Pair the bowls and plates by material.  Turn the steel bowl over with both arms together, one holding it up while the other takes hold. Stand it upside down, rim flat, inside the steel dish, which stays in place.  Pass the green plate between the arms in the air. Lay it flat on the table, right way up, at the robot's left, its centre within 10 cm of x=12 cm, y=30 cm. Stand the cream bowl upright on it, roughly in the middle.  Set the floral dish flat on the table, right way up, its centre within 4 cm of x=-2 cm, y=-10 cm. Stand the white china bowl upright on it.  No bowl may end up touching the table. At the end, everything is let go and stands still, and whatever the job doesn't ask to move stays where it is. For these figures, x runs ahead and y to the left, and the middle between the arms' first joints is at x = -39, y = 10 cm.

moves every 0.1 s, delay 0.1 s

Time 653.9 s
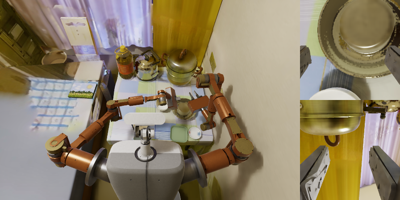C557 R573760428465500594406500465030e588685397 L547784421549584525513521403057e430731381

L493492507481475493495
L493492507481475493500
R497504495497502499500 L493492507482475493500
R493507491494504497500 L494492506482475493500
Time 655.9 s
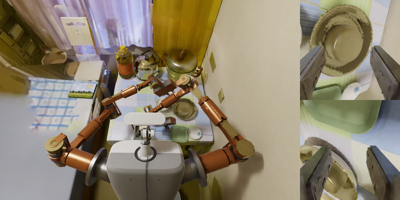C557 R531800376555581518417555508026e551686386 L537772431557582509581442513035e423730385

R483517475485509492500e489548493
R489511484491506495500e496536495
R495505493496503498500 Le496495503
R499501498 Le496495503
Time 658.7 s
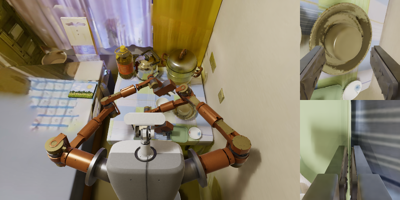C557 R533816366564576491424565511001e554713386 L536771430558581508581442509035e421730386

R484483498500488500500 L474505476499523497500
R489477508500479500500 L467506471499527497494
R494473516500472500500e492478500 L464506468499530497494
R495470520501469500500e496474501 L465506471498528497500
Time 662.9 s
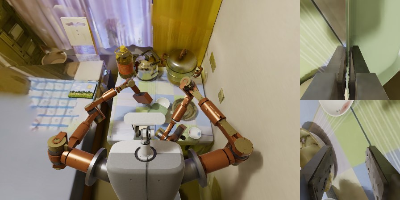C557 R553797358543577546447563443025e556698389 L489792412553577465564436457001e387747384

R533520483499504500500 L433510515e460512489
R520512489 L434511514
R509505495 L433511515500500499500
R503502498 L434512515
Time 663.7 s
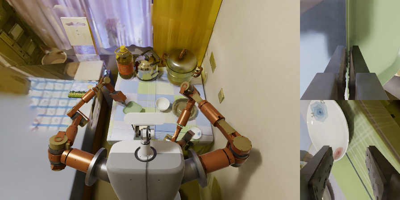C557 R566804351545578543445562445025e560709389 L437808425554577465563436457001e359752377

L495527500
L499515500
L500506500500500500514
L500501500500500500508
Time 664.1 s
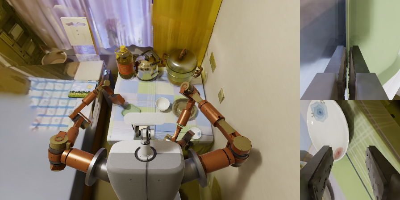C557 R566804351545578543444562445025e560709389 L435816425553577464563436457004e360755375

Re505504501
Re505504501
hold
hold
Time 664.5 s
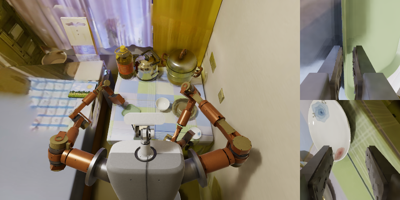C557 R566804351545578544444563446025e561710389 L435816425553577464563436457007e360755375

hold
R503506503 L496494502500500500509
R506512506 L493488505500500500509
R511519510500501500493 L491470506501500500510
R514525514501501500493 L490455506501500501507
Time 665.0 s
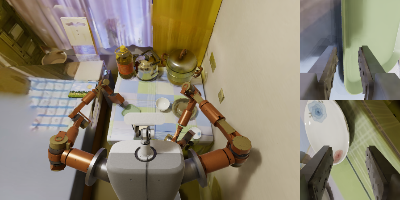C557 R568809354545578543444562446020e564712390 L433810426553577464563436457021e358753376

R513522512501500500494 L501452494503500505500
R510516508 L512454482505500508500
R505508504500500500485 L525470467509499513505
R502502502500500500486e497496500 L534485455512498518505e510508498
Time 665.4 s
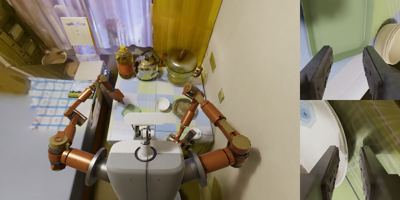C557 R572815357545578544444563446008e568714391 L436793421547583470570444455024e355750377

Re495495500 L537495449513499520505e525511501
L539500449513500520500
L536503453512500518500
L533504458511500516500
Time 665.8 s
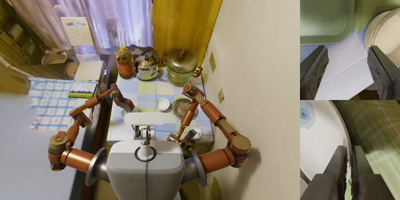C557 R573816358545578544444563446002e567713391 L451791400521597487583476450030e364752378

L523506472507500511500
L515507484504500506500
L505505493502500503500
L502501498
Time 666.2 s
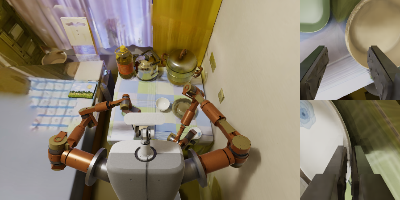C557 R573815358545578544444563446002e567713391 L459794389507600497586493449030e377753380

hold
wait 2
R499494500 L499509500
R499488500 L498518500
R485489507500492500499 L498530500
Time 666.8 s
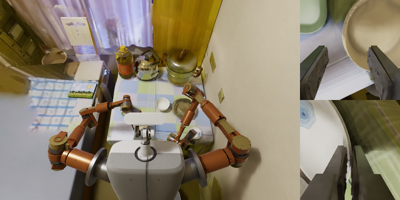C557 R572814358544578544444563446002e565711391 L459797389506600497585493448030e378755378

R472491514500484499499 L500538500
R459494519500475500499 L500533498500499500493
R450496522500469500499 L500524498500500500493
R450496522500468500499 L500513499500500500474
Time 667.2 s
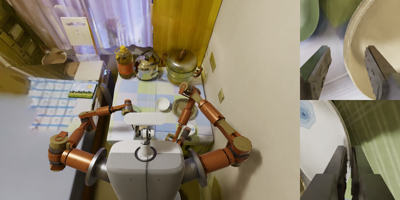C557 R557811365528578556466562430000e558704389 L460810388506600497585493449024e376759375

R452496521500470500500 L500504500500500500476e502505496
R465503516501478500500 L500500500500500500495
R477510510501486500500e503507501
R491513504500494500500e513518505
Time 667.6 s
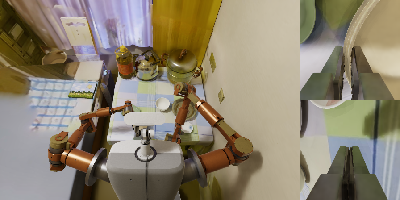C557 R542812372509578562490563423000e551698387 L459811389506600497585493449004e375761374

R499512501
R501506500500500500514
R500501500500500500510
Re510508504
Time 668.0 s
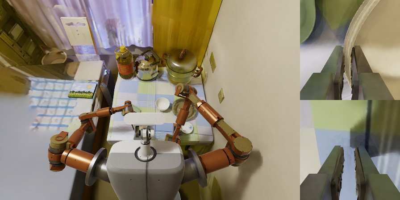C557 R541816372507578562491562422010e554703388 L459811389506600497585493449004e375761373

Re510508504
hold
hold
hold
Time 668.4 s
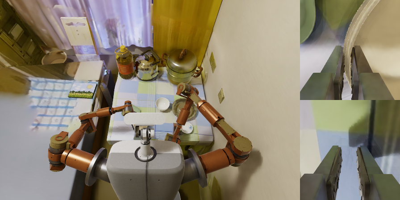C557 R541816373507578562491563422011e556704389 L459811389506600497585493449004e376761374

R500494495500500499506 L500493500
R499487490500500499506 L500486500
R497478489500500500508 L496477504500494500497
R496471491500501501507e502488502 L492470508500488500497
R507480490500510500500e508502503 L486478514500481500497
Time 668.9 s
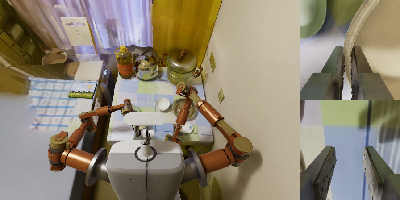C557 R539809369507578562492562422021e555703388 L458804390506600497589493454004e375759375

R519491488500518500500 L481489518500475500497
R529497484500523500500 L477496520500471500497
R535499482500525500500 L476499521500469500497e489511489
R528500486499519500500 L475500521500468500497e491512488
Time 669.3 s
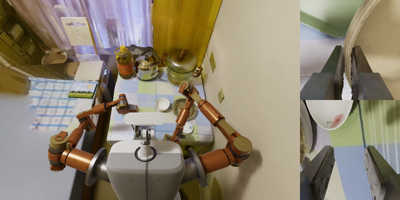C557 R550804362526578557467563429022e559707389 L449799399507600500600493498004e371760374

R518500492499512499500 L475501520500468500497
R508500497500506500500 L478503519500472500497
R502500499 L480505518500475500497
L486509511500482500497
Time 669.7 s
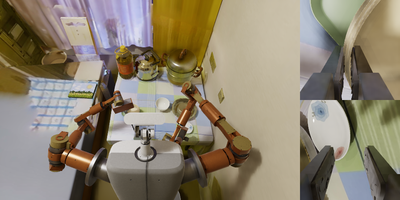C557 R555804360532578554460563433022e562710390 L440800407507600503591493540004e367763370

L491512506500490500497
L496507503500496500497
L499502501
hold
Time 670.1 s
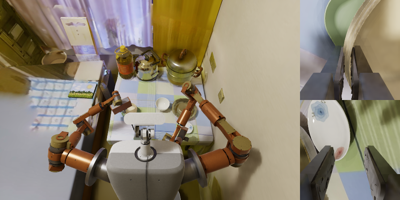C557 R555804360532578554460562433022e563710390 L437804408506600503587494548004e366765368

hold
R503506504 L501508500
R505512507 L500517500
R509520513501500500496 L500517500
R511526517 L500515499
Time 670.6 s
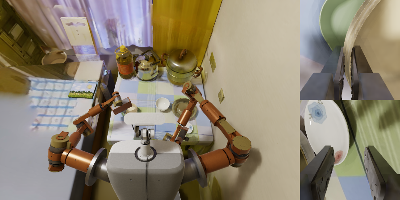C557 R557809363532578554459563433020e565712390 L437808409506600503587493549004e365766367

R510522515500500500494 L500507500500500500515
R507516511500500500495e503499501 L499502500500500500515
R504508505500500500484e497497500 L500500500500500500508
R501502502500500499485
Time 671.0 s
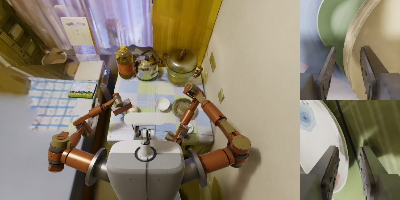C557 R560816367532578554460563434009e568713391 L437810409506600503587493549018e365766366

hold
hold
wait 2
R500493500 L499493500
R500486500 L499486500
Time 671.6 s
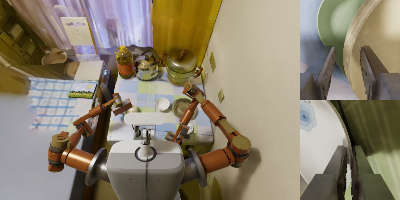C557 R560815368532578554460563434002e567711391 L437810409506600503587493548018e365766367

R487486503500493500499 L497470498500500500510
R473488507500487500499 L494457496500500500510
R460493509500481500499 L487455492500500500507
R452497511500477500499 L480458488
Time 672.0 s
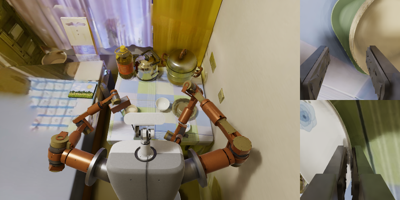C557 R550811370523578558472562427002e562706390 L434794407506600503587493548031e365763370

R465506508500483500499e481490494 L483471490e496498501
R480513505500491501499 L489483494e499501499
R492513502500496500499 L496493497
R498510501 L499498499
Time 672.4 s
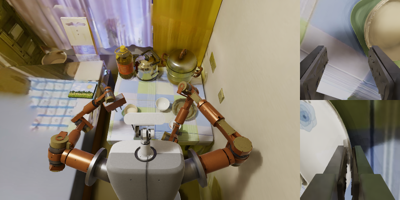C557 R540814372512578561484562423002e557704389 L429786404506600503587493549032e363761371

R500505500500500500514e508511502
R501501500500500500509e511510503
hold
hold
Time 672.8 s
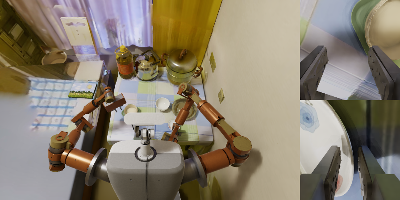C557 R540816373512578561485563423012e558707389 L429785404506600503587493549032e363761371

hold
hold
R499494495500500500506
R498487491500500500506
R496475490500501500508
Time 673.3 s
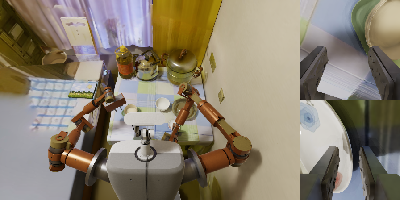C557 R540814371512578561486563423015e558707389 L429785404506600503587493549032e363761371

R495466491499501501506
R488471508496506503505e515472508
R482480524494512504500
R474485541492519507500
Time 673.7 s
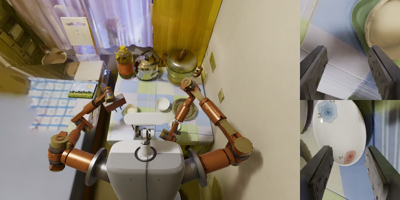C557 R536803371514581557479559422025e561698390 L429785404506600503587493549032e363761371

R468488549489523509500
R465487555488525509500e529479506
R465487554488525509500e518486503
R464487555488525509506
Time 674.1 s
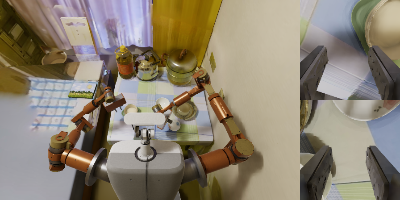C557 R522798392520591538448542426025e574690394 L429785404506600503587493549032e363761371

R464488553487525509506
R467490548488523508500
R470491543490521508500
R479494529493514505500e485505497
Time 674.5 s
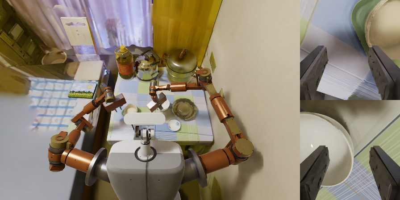C557 R508793415516597515420522444031e575692394 L429785404506600503587493549032e363761371

R487497517495508503500e487502497
R493498507498504502500
R498500502
hold
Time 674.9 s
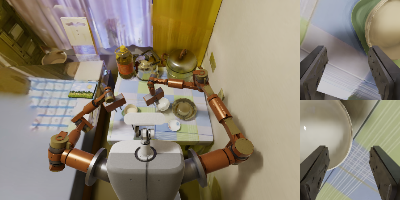C557 R504791422514599508414516452031e571694393 L429785404506600503587493549032e363761371

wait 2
R501509500
R501518500
R502529500
R504537501
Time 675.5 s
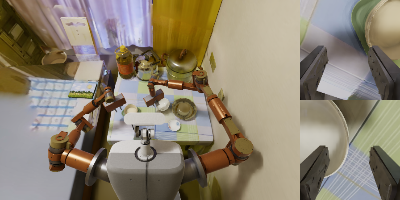C557 R504796421513599507413515452031e570697393 L429785404506600503587493549032e363761371

R504533501500500499493
R503524501500500499493
R501512500500500500474
R501504500500500500476
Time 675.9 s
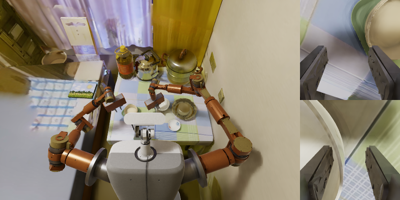C557 R506809422514599507413516452005e569704392 L429785404506600503587493549032e363761371

R500501500500500500495
hold
hold
hold
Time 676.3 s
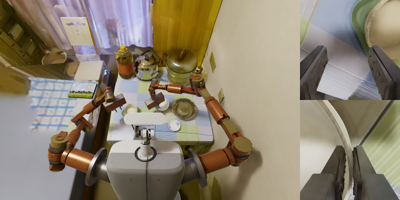C557 R506808422514599508413516453004e569704392 L429785404506600503587493549032e363761371

R500492500
R500484500
R507481486
R515479474
R525485459
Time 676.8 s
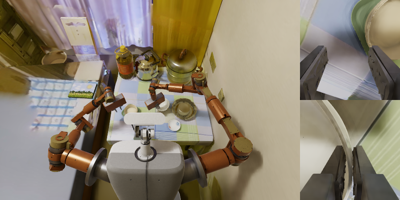C557 R507803417513599508414515452004e573700393 L429785404506600503587493549032e363761371

R531492448
R534496443
R534497443
R530497448e514479501
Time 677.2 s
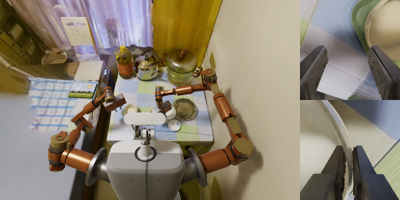C557 R519800394513599507413515452004e585693395 L429785404506600503587493549032e363761371

R528497452e508480500
R519497468
R512499480
R505500492
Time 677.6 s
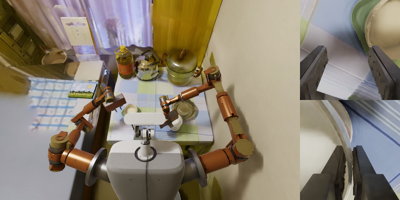C557 R528799377513599507414515452004e589687396 L429785404506600503587493549032e363761371

R502500498
hold
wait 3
R500505500
R500510500
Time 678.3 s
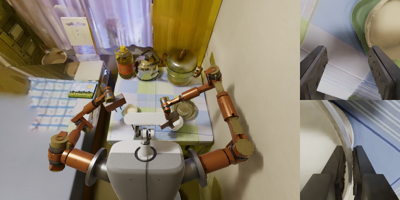C557 R529799375513599507414515452004e589687396 L429785404506600503587493549032e363761371

R499515500
R500520499
R500516499
R500509500
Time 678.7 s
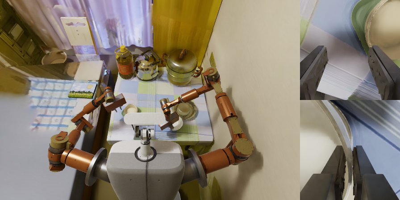C557 R530805376514599507414515452004e588691396 L429785404506600503587493549032e363761371

R500504500500500500515
R500501500500500500515
R500500499500500500508
hold
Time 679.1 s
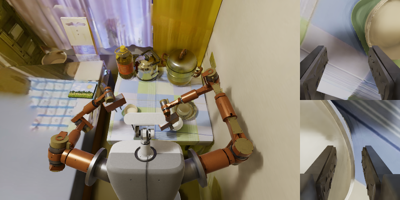C557 R530807376514599507413516453019e588692396 L429785404506600503587493549032e363761371

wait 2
R499493500
R498486499
R499471497500500500510
R500457495500500500510
